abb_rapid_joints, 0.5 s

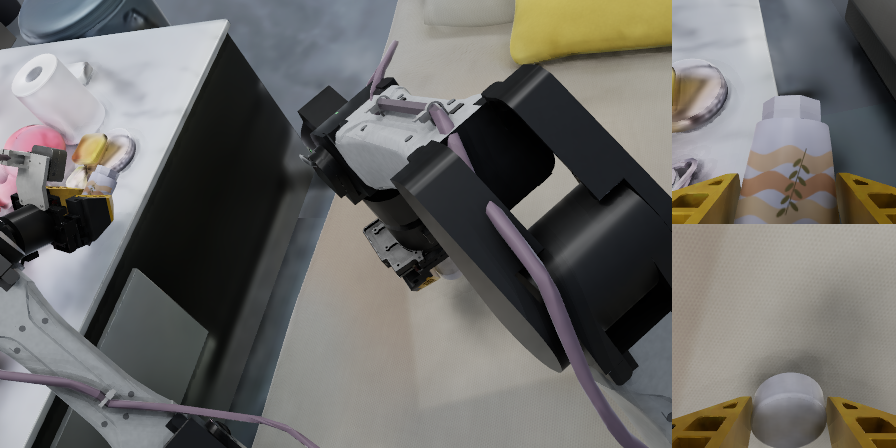R joints 51 118 89 -53 6 10, 276 90 54, 16 5 -99, 65 -76 7, 36. L joints 62 132 95 -27 53 61, 351 618 64, 83 -13 -55, -19 -98 -4, 48. Camera -121 -204 714, 48 48 -73, 26 -88 -40
T_ROB_R: MoveAbsJ [51.2,118.0,89.1,-53.0,5.9,10.2], vmax, fine, tool0;
T_ROB_R: g_MoveTo 36.1;
T_ROB_L: MoveAbsJ [62.2,132.4,95.0,-26.5,53.0,61.4], vmax, fine, tool0;
T_ROB_L: g_MoveTo 47.6;

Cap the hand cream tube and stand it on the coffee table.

T_ROB_R: MoveAbsJ [51.4,106.3,79.2,-42.1,10.1,-3.6], vmax, fine, tool0;
T_ROB_R: g_MoveTo 0.0;
T_ROB_L: MoveAbsJ [57.4,122.7,84.1,-24.7,58.9,70.8], vmax, fine, tool0;
T_ROB_L: g_MoveTo 3.3;
